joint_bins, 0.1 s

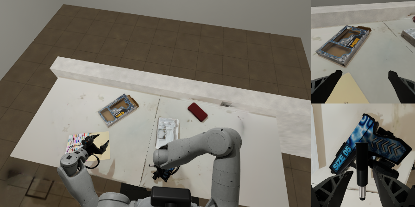R joints 26 -89 -46 -118 -71 -36 8, 234 28 75, 0 7 -100, -100 -4 0, 40. L joints 106 -74 -140 -112 14 36 -81, 358 398 153, 74 -33 -59, -39 -92 2, 82. Camera 77 49 1173, 48 3 -88, 8 -100 1

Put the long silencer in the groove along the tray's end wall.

127 127 127 129 127 129 129 121 128 128 128 128 128 128 128 255
